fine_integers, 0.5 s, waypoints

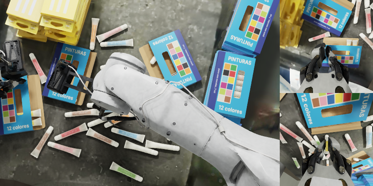R 389 120 14, 6 25 -97, 97 -24 -1, 6. L 396 313 32, 20 -54 -81, -94 -34 0, 0. Camera 234 4 1051, 16 2 -99, 13 -99 0
38923,11969,1423,-23316,-18199,-3021,635,39551,31252,3201,22086,-15553,7101,0

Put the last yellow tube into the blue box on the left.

40634,10142,3383,-23864,-17527,-3160,564,39539,31259,3200,22086,-15561,7080,0
